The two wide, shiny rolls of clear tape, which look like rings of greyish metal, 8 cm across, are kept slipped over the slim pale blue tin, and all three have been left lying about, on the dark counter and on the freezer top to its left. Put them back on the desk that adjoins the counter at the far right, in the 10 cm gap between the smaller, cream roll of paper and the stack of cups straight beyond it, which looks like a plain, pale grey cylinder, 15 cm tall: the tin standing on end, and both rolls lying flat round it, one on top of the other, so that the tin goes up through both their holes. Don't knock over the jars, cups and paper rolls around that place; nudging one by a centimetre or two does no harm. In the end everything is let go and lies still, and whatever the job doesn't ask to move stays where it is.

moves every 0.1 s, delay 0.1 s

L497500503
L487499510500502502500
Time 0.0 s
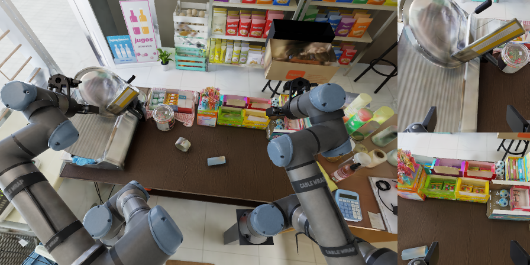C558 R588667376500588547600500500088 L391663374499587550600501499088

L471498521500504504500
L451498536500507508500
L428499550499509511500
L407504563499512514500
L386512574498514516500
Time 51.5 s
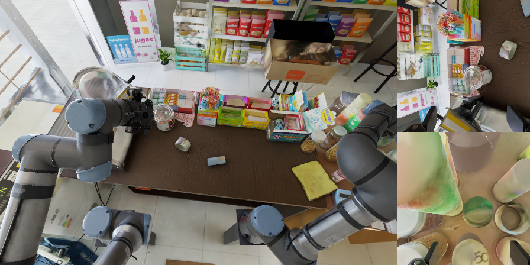C558 R726721384500596527599503488088 L455647364514575564491565425088

R385462437489520499500
R408473447491516499500
R405480439491517498500
R406489433491518497500
R403497424491519496500
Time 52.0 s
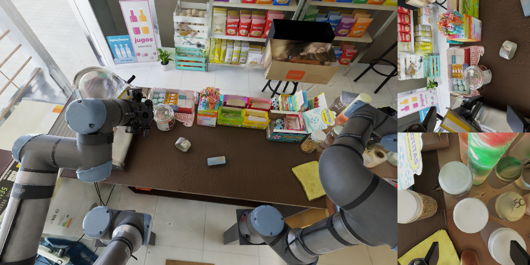C558 R697711366506598517595499470088 L455647364514575564491565425088

R405504419492520496500
R413511421493518495500
R426516428494516495500
R441518439495513496500
R458516455496510497500
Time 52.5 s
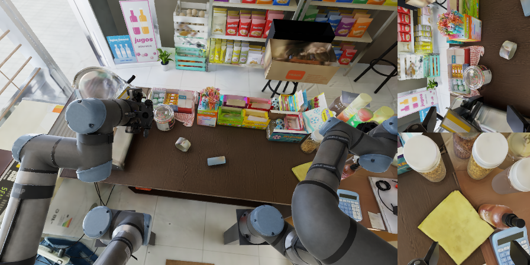C558 R672712343514599508588492453088 L455647364514575564491565425088

R473512470497507498500
R485508483498504499500
R492505491
R496503495
R498502497
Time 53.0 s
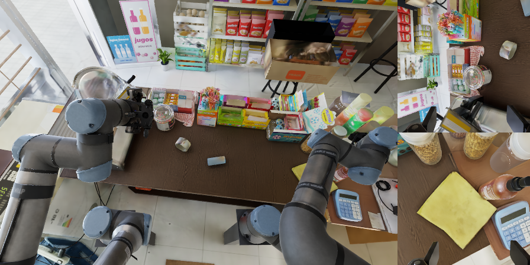C558 R666714335516599506585489449088 L455647364514575564491565425088

R498502498
R499502499
hold
hold
R498502503500498501500
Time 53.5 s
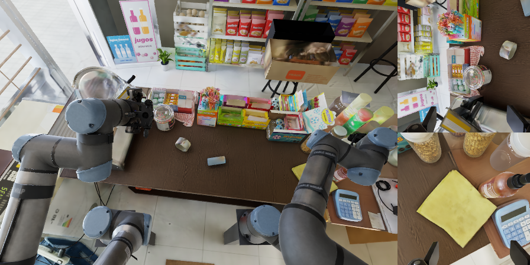C558 R665715335516599505585489449088 L455647364514575564491565425088

R493506512501494502500
R484514526502486504500
R472522542503477506500
R459531557504467509500
R443539570505458511500
R427546579506450513500
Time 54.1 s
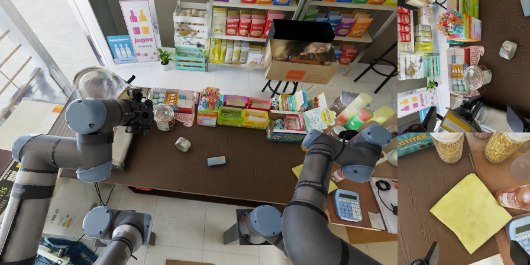C558 R657721345508599510594495468088 L455647364514575564491565425088

R411550583508443515500
R427539564507455512500
R415540562508451513500
R403541559510447514500
R385544558513440517500
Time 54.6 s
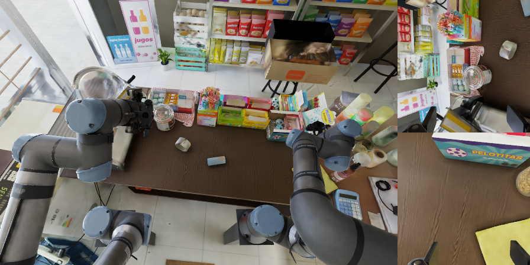C558 R632734366487598515598510519088 L455647364514575564491565425088

R406535544511451514500
R396535538513448515500
R388533530515446516500
R376533523517441518500
R400525515514454515500
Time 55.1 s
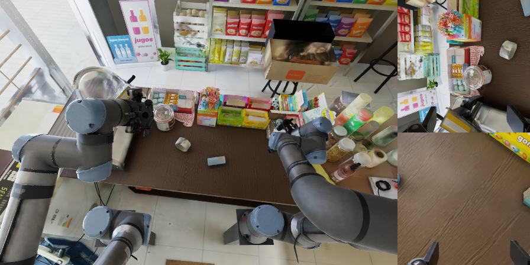C558 R599746377462592513568518571088 L455647364514575564491565425088

R397523507515453516500
R398520499516454517500
R395519492517452518500
R396517485518453519500
R405513481517457519500
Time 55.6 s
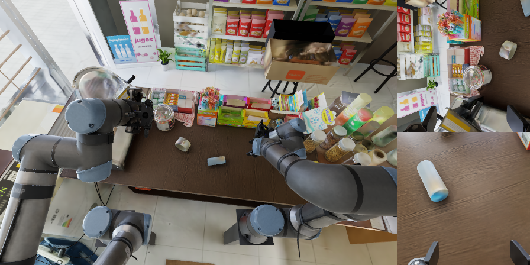C558 R567753377442582502522513597088 L455647364514575564491565425088

R418510479515463517500
R434507480512470515500
R453504484509478511500
R470502489506486507500
R483501494504492504500
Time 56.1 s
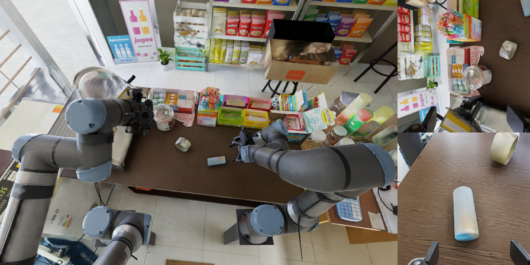C558 R546755370431572490488502599088 L455647364514575564491565425088

R491500497502496502500
R496500499
hold
hold
hold
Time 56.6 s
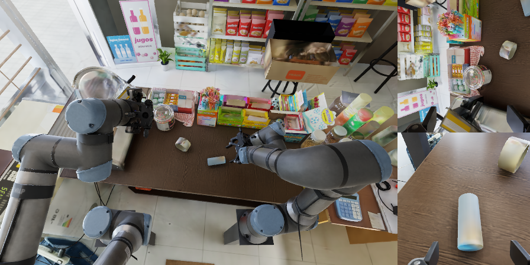C558 R544755369431571489484500599088 L455647364514575564491565425088

hold
R497504500
R493509499
R492511498
R490514496
R489516496
R490515496500499500500
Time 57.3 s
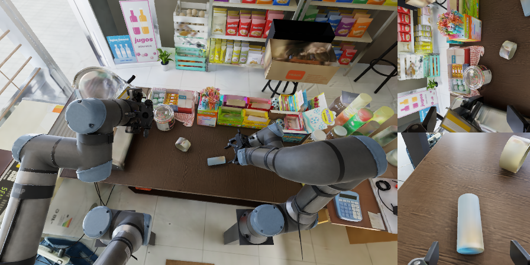C558 R542758369430571489484500599088 L455647364514575564491565425088

R490516496
R490517496
R489518497
R489519497
R490518498
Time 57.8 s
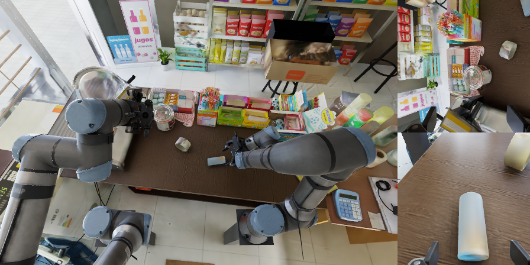C558 R539763368430571488483499599088 L455647364514575564491565425088

R491517498
R493514498
R494511499
R496507499
R498504499
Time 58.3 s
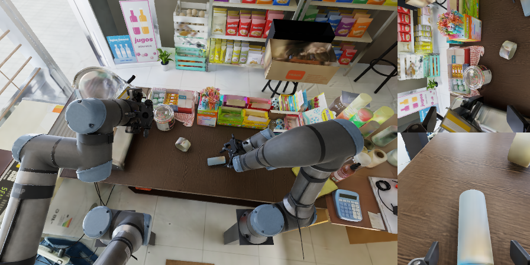C558 R536767367430571488483499599088 L455647364514575564491565425088

R499503500500500500460
R500502500500500500460
R500501500500500500460
hold
R500500500500500500460
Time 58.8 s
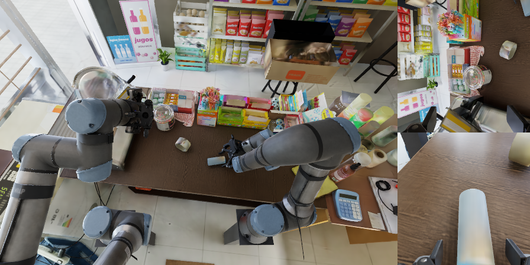C558 R536768367430571488483499599062 L455647364514575564491565425088

R500500500500500500460
R500500500500500500460
R500500500500500500460
R500500500500500500460
R500500500499500500460
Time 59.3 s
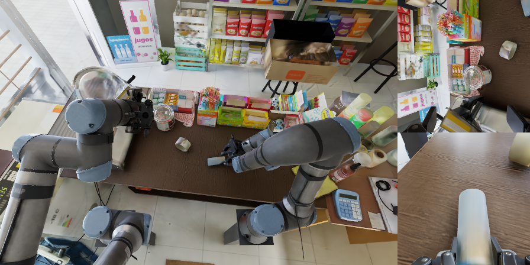C558 R536768367430571488483499599042 L455647364514575564491565425088

R500500500499500500460
hold
hold
hold
hold
